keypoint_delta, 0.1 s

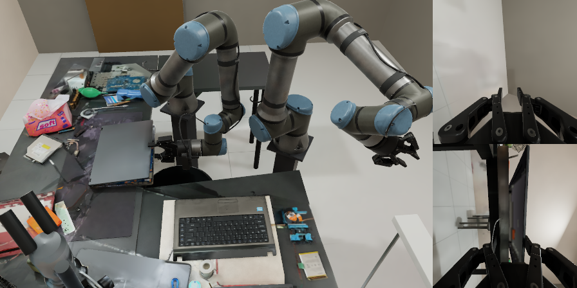R -279 1033 1021, -100 0 -9, 0 -100 0, 65. L 595 770 723, 82 57 0, 57 -82 -1, 38. Camera 1056, 0 70 72, 100 0 0

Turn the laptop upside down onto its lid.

R500500500500490500500510500 L500500500497504500503496500
